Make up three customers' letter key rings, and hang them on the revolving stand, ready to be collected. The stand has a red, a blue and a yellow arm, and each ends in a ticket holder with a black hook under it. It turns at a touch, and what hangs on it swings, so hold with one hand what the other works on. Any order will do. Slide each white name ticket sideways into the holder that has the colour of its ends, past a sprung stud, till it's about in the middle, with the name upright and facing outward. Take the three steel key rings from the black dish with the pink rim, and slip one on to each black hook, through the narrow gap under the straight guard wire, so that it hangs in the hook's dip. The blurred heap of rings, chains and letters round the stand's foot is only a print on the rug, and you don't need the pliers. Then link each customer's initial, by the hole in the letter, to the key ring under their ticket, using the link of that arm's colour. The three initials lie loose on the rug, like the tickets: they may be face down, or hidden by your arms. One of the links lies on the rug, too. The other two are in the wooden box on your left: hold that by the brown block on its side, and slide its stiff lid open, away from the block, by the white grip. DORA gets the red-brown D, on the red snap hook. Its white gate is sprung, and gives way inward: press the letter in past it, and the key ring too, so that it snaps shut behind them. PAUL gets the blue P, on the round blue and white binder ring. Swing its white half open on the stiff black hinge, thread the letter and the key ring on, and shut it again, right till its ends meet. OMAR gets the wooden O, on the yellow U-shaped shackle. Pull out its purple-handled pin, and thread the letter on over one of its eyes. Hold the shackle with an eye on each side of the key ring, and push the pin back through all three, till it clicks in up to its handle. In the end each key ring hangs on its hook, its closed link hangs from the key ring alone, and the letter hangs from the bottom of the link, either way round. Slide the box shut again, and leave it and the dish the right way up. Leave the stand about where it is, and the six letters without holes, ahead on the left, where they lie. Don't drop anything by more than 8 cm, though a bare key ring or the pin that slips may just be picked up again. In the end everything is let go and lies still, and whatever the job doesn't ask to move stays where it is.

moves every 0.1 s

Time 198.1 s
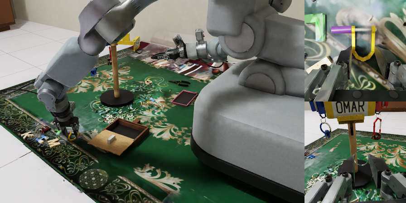C528 R499615568406521527528500596023e641558589 L420673492501594533600500495034e476543433

R490491496501500503490
R491491496
R493493497501500502490
R494493497
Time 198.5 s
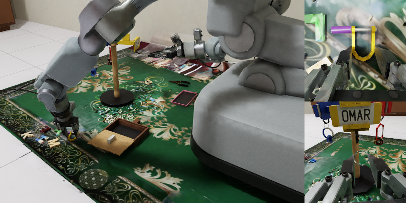C528 R496612567406518527528499596023e640560588 L420673492501594533600500495034e476543433

R494494497500500502490
R494494497
R494493497500501502490
R496495498
